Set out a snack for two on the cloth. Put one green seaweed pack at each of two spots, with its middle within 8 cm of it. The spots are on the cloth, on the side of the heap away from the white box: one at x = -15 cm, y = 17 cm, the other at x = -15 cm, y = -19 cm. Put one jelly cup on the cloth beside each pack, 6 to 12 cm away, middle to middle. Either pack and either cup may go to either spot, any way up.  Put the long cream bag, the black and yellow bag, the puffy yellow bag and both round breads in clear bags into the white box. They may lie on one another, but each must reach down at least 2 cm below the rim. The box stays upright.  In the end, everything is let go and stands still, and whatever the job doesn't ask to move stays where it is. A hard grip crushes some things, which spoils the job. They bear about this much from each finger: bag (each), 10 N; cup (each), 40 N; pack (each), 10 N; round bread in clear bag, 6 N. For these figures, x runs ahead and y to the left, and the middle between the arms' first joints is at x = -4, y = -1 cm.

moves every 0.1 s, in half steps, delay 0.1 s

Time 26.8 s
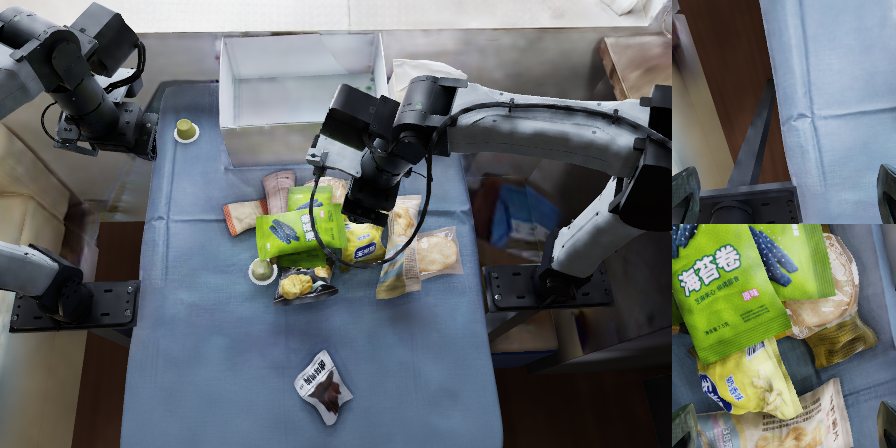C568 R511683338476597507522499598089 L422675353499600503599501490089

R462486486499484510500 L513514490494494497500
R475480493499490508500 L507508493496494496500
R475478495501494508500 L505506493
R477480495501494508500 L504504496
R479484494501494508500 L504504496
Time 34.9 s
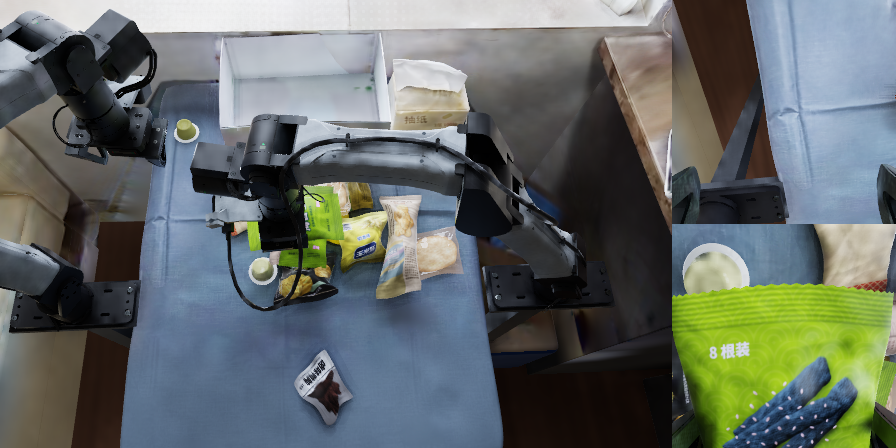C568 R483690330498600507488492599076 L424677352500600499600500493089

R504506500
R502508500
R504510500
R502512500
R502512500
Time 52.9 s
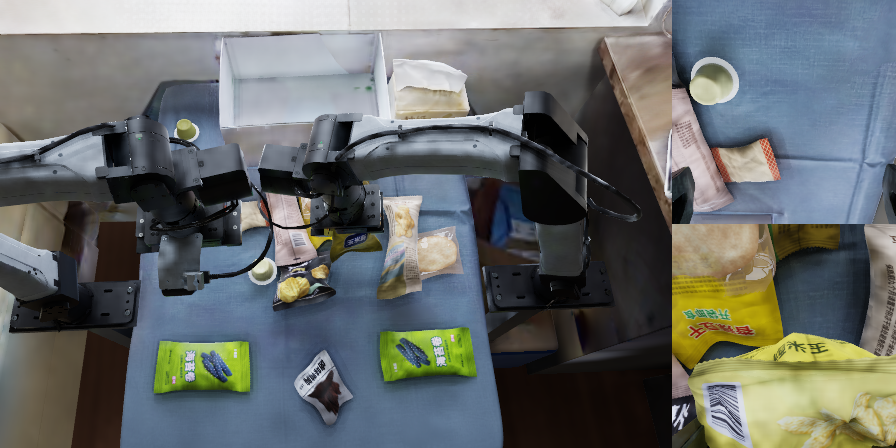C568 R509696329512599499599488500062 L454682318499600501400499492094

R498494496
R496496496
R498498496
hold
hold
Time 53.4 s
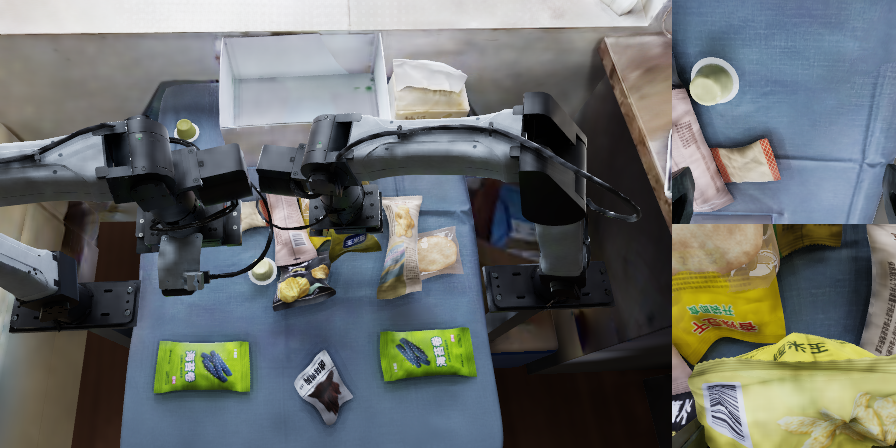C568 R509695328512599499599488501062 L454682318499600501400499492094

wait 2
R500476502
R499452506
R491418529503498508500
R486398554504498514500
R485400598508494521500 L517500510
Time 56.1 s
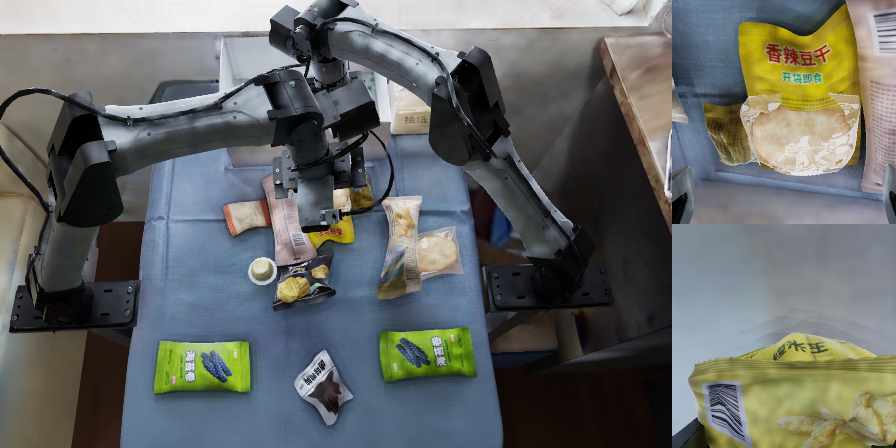C568 R505705387511599500599489509062 L500693345514599503401514493094

R512504515 L500516498
R512504513 L500508498
R507504507
R502502504
hold
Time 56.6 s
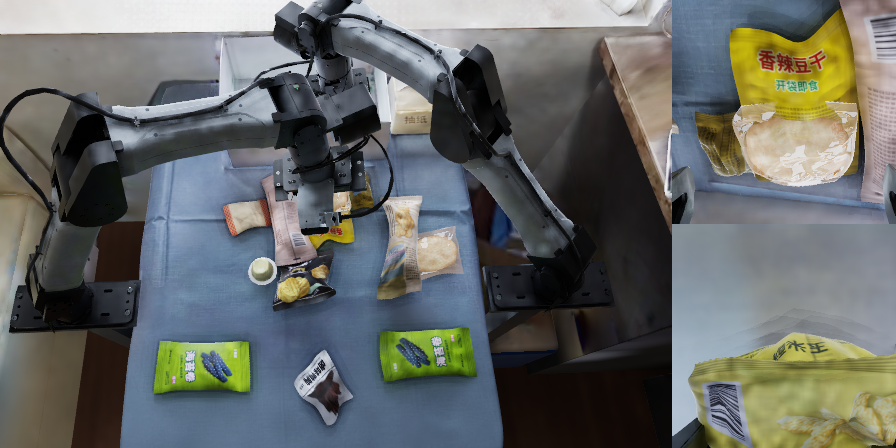C568 R507706389511599500599489509062 L500695344512599502401513494094

hold
hold
hold
hold
R500498500502500500514 L500520500500498502500
R500498500500500500513 L502538500
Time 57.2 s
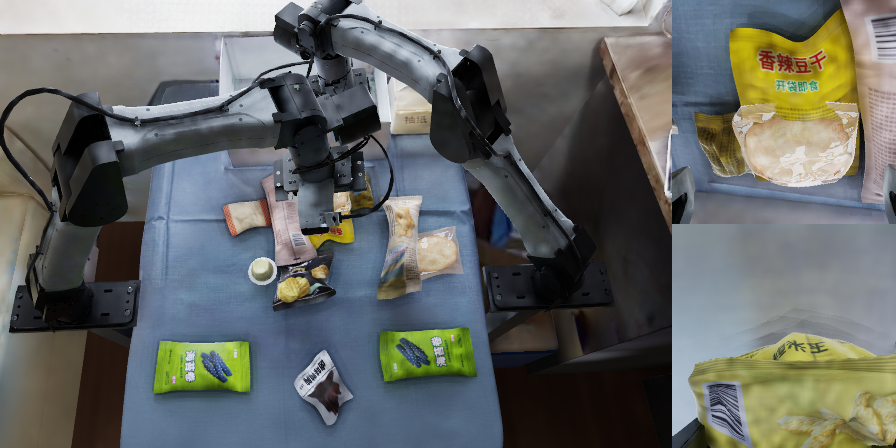C568 R507706389512599500599488509069 L500695344513599502401513494094

R500500498500500500507 L500554500501498506500
L500558498499498508500
L500550498501498506500
L500540498
L498528498
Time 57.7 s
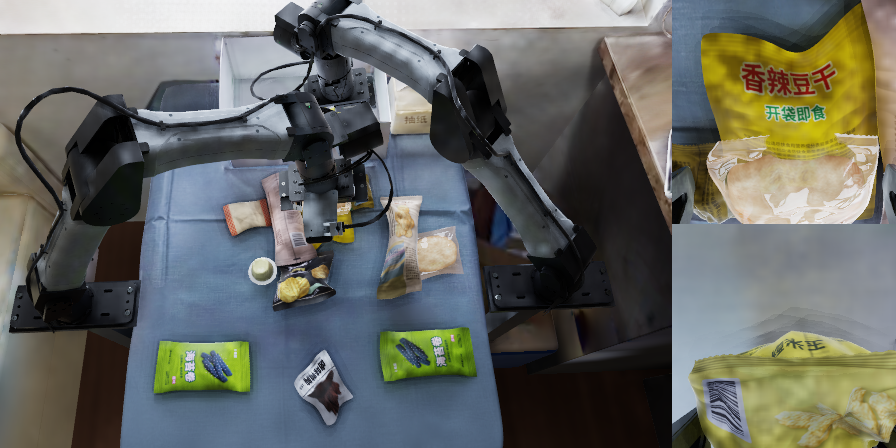C568 R507706389512599500599488509075 L501707345510599501401511494094

L498520498
L496516496
L494512497
L494510497
L496510496
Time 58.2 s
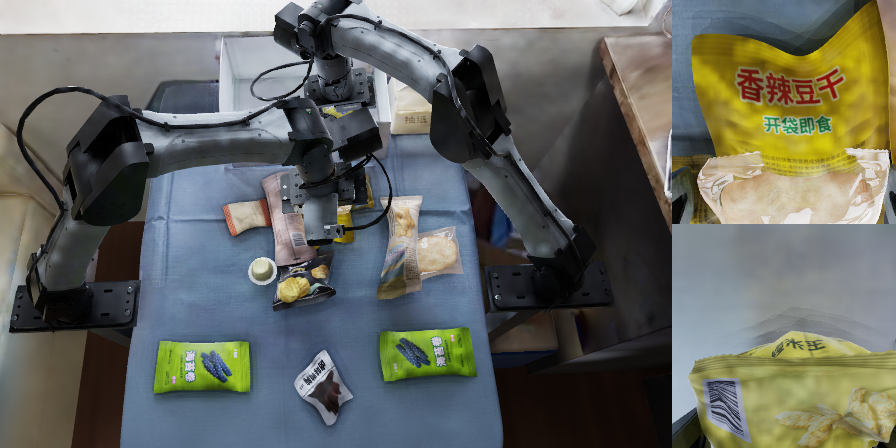C568 R507706389512599500599488509075 L501708345512599501401512494094

L496508496
L494508497
L494508497
L496508496
L496508496
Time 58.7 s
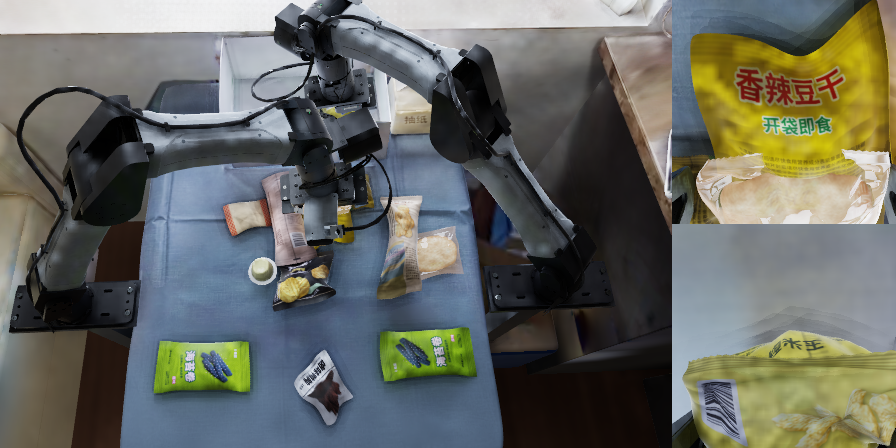C568 R507706389512599500599488510075 L501708345512599501401512493094

R498496500 L494508499
L494506499
R498496502 L496506498
R498496502 L496506500
R498496502 L496506500
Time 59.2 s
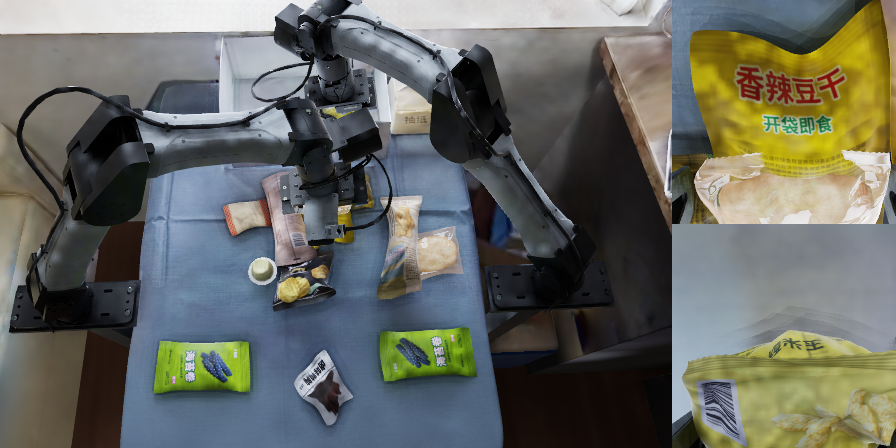C568 R507706389512599500599488510075 L501709345511599502401511492094

R498496502 L496506500
R498496502 L496506500
R496496500 L498504500
R496496500
R498496502
R498496502
R498498502
R498498502
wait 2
R491488507505500506500 L498502500500500500484
R483476512507500509500 L498502500500500500484
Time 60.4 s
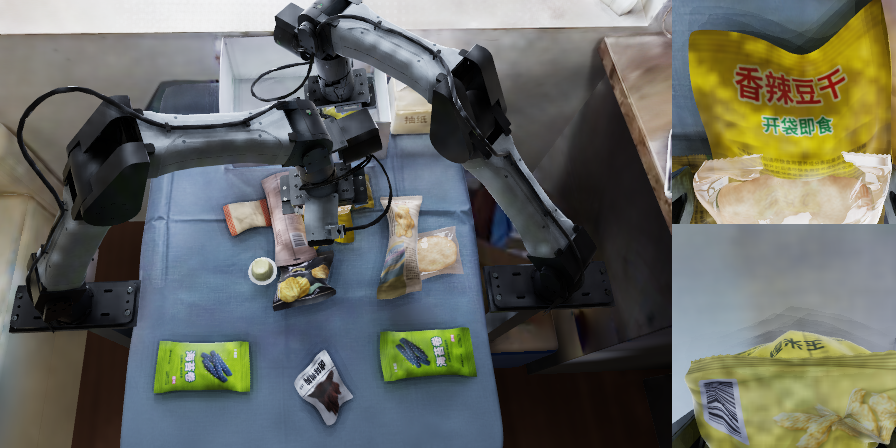C568 R507706389512599500599488509075 L501709345511599502401511492090

R485442510510500513500 L502500500500500500492
R491414507512500515500 L506496499
R509374493516502520500 L506494499
R522338483521504528500 L506494499
R563338452513508523500 L506492499
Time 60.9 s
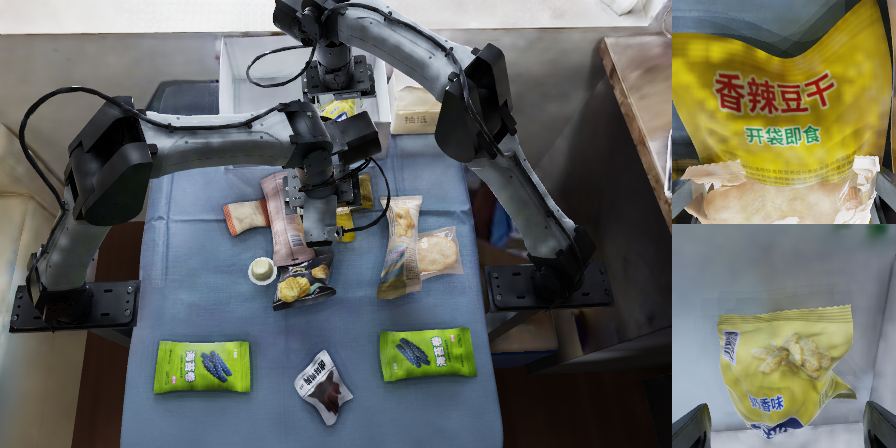C568 R506690390502600508600497509075 L500711345509600503401509492080

R591368431504510514500 L506490499
R621438412485514496500 L506490499
R638490402472516483500 L506490499
R643530397474516485500 L519476506501500492500
R641544397481514492500 L533464510502500486500
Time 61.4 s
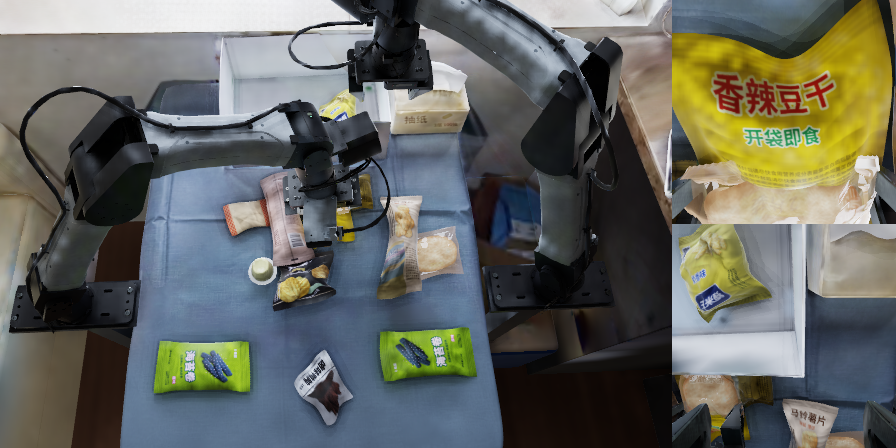C568 R526673375501600506600499504075 L500711345509600503401509492080

R637540398490512501500 L523442507501500492500
R633538400494512505500 L508424501498500498500
R620538410494508503500 L504420500
R607540417494506501500 L508430501503500490500
R585540434494504501500 L510450501503500490500
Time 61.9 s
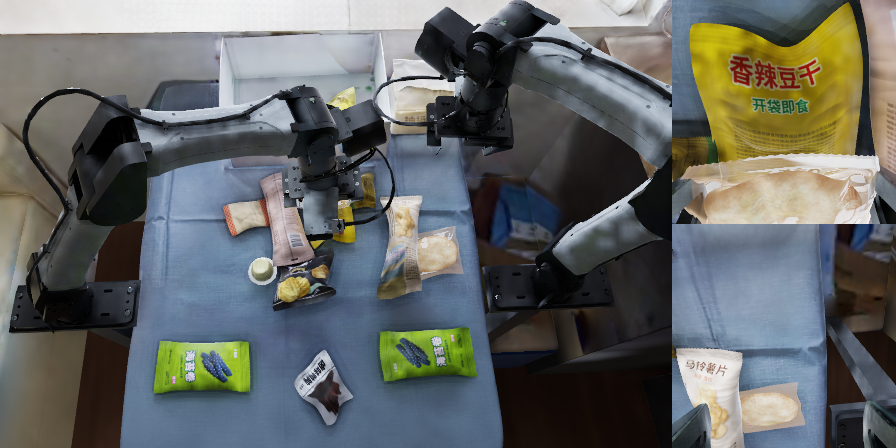C568 R556679353501600501600499495075 L500703345505600501400505492080

R572536443494502501500 L510454501503500488500
R544528465494500501500 L514454502503500488500
R522520481494498501500 L514454502503500488500
R509518489494498499500 L515454504502500486500
R507518491494498499500 L515456504504500485500
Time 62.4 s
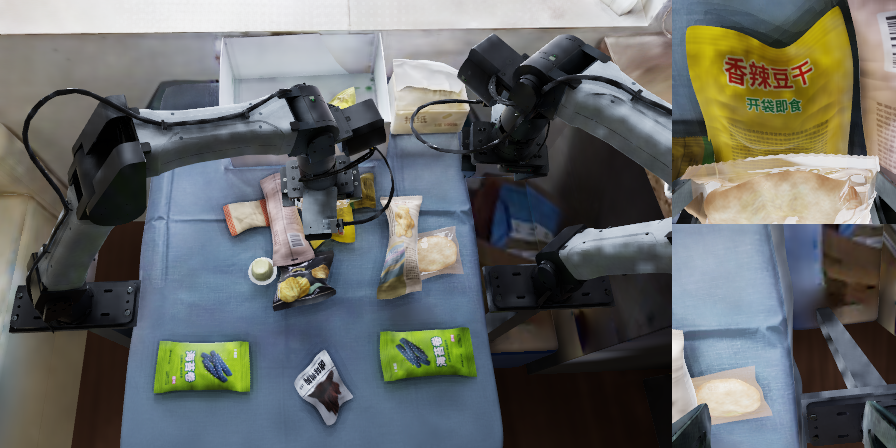C568 R564682347500600501600500494075 L499703345505600501400505492080

R507518491494500499500 L512458503503500488500
R507516491494500499500 L510462501503500490500
R505512493 L510472501501500492500
R504506496 L504486500
R502504498
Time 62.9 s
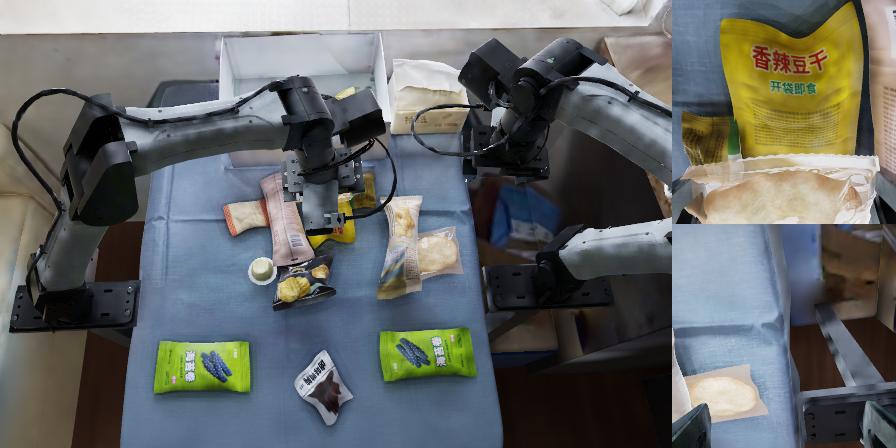C568 R565684346500600499600500494075 L501697345510599502401510492080

hold
hold
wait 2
L500488500500486500500
L498472500498470500500
L499446508496444498500
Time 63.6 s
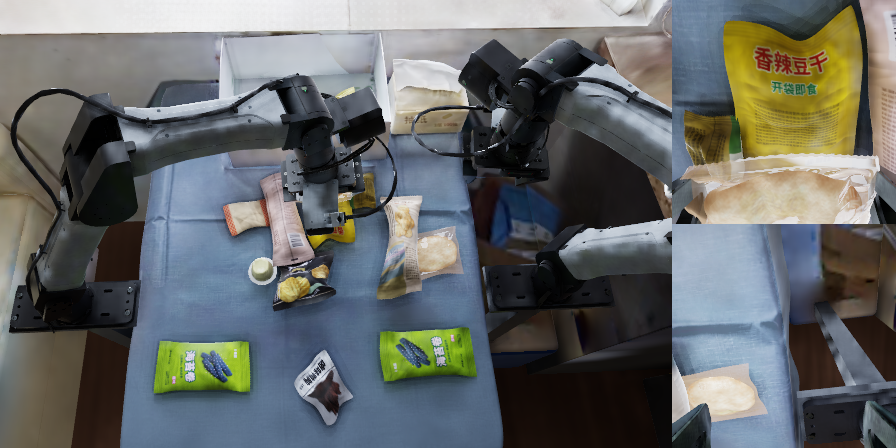C568 R565684346500600498600500494075 L501697345510600502401510489080

L502428514496424498500
L501418528497404492500
L501424540499392490500
L490444555497384490500
L486454574496380486500
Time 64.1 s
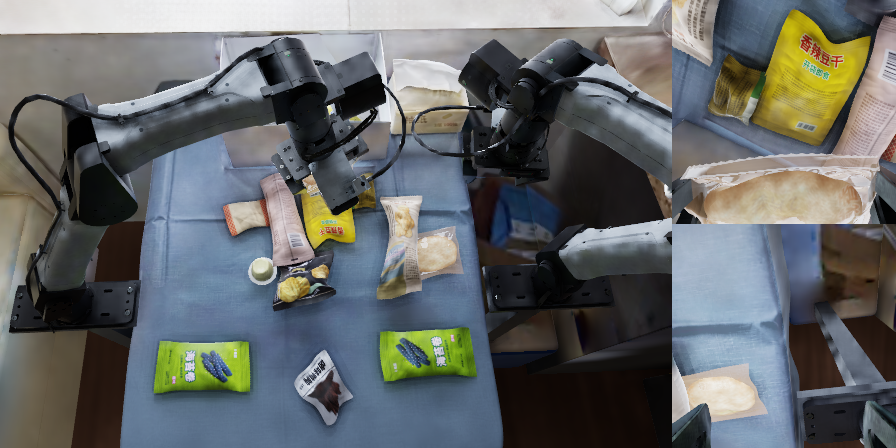C568 R565684346500600498600500494075 L501676347515599504422514440080

L481476579494378487500
L477486577492378487500
R483500490 L475488579490378485500
R465500480 L474484588492378483500
R437500461 L474484602494378481500
